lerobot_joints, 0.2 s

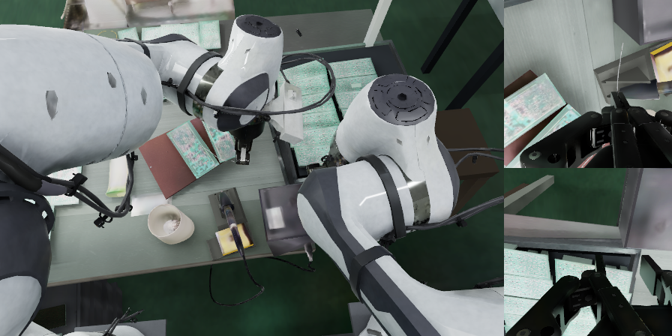R joints -1 -50 34 -169 25 131 0, 297 -174 213, 18 -4 -98, -11 99 -6, 40. L joints -28 6 -10 -130 3 126 -125, 385 12 149, -13 11 -99, -98 11 14, 0. Camera 16 18 850, 44 -4 -90, -9 -100 0
{"right_j1.pos": -0.5, "right_j2.pos": -50.4, "right_j3.pos": 33.5, "right_j4.pos": -169.1, "right_j5.pos": 24.6, "right_j6.pos": 130.6, "right_j7.pos": 0.2, "right_grip.pos": 46, "left_j1.pos": -28.0, "left_j2.pos": 6.3, "left_j3.pos": -9.7, "left_j4.pos": -129.7, "left_j5.pos": 2.7, "left_j6.pos": 126.3, "left_j7.pos": -125.1, "left_grip.pos": 0}

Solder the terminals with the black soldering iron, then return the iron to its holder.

{"right_j1.pos": -1.9, "right_j2.pos": -51.3, "right_j3.pos": 30.7, "right_j4.pos": -169.2, "right_j5.pos": 23.2, "right_j6.pos": 129.9, "right_j7.pos": -2.1, "right_grip.pos": 45, "left_j1.pos": -28.6, "left_j2.pos": 4.9, "left_j3.pos": -10.5, "left_j4.pos": -131.5, "left_j5.pos": 2.6, "left_j6.pos": 127.7, "left_j7.pos": -123.2, "left_grip.pos": 0}
